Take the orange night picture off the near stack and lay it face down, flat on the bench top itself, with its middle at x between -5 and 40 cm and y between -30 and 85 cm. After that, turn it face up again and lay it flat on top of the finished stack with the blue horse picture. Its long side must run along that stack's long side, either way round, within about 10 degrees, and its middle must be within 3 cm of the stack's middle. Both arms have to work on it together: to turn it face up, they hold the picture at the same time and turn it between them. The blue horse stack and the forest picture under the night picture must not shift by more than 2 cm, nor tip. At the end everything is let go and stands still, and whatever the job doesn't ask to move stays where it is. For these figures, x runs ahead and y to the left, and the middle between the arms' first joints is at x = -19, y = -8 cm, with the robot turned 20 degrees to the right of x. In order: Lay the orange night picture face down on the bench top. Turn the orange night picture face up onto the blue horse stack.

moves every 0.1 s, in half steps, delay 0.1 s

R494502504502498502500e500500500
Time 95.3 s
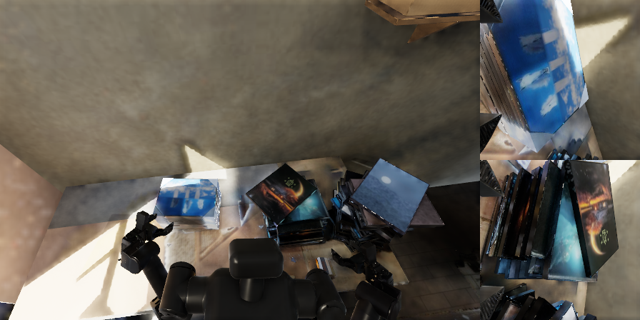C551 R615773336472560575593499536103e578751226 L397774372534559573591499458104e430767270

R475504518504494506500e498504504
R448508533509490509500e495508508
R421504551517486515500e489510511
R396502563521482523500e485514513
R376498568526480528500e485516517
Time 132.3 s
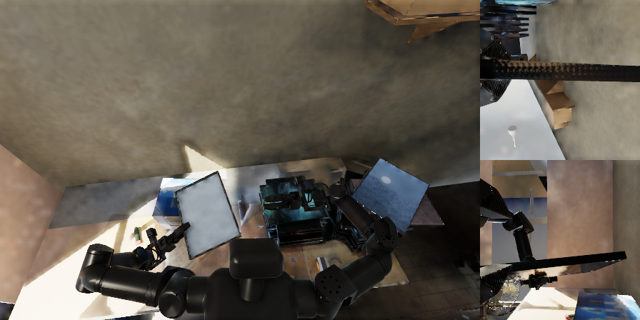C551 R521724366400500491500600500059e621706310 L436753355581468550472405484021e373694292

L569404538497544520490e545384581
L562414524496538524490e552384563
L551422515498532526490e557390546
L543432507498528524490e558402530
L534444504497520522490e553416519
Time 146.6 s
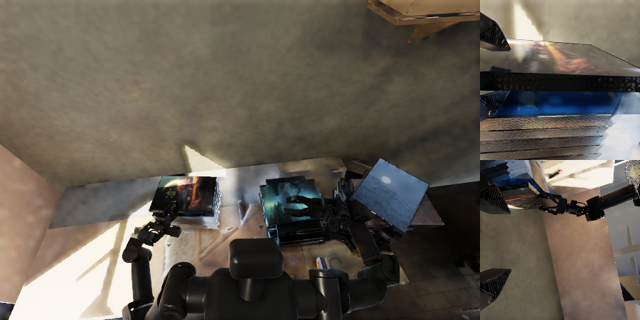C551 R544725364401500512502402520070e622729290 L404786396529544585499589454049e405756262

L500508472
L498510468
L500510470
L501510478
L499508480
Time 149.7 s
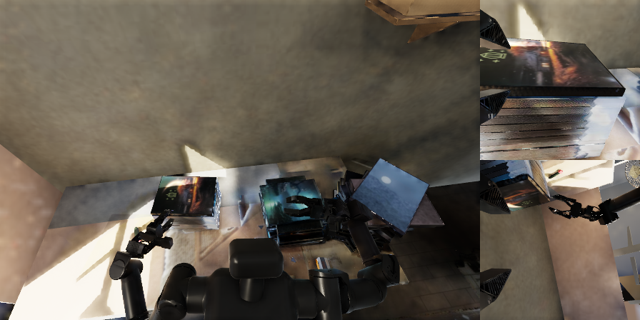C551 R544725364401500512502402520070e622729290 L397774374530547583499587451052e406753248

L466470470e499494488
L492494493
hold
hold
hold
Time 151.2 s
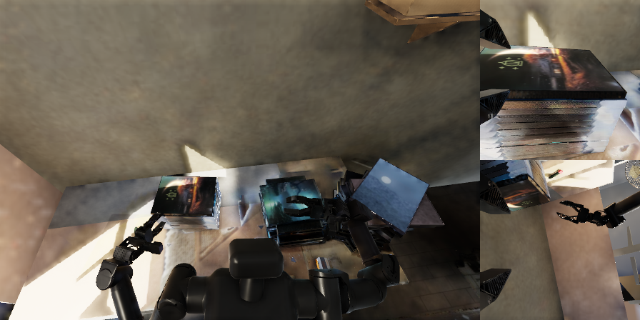C551 R544725364401500512502402520070e622729290 L392770370529547583499587451052e406751246

done
